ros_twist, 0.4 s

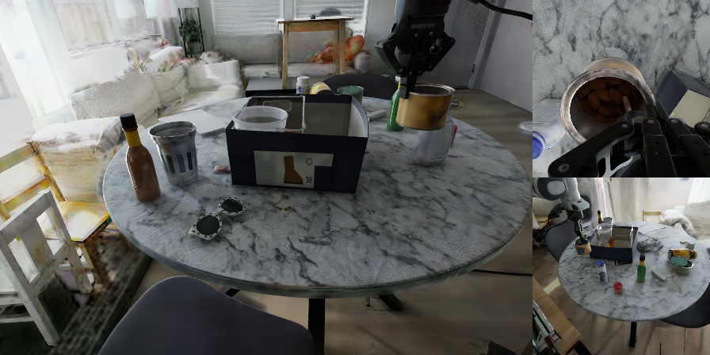R 445 22 202, -1 0 -100, 63 78 -1, 4. Camera 291 577 340, 57 -65 -50, -77 -64 -4

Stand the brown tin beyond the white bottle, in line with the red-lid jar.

twist: {linear: {x: -0.005, y: 0.180, z: -0.123}, angular: {x: 0.00, y: -0.01, z: 0.00}}
gripper: {position: 0.000}
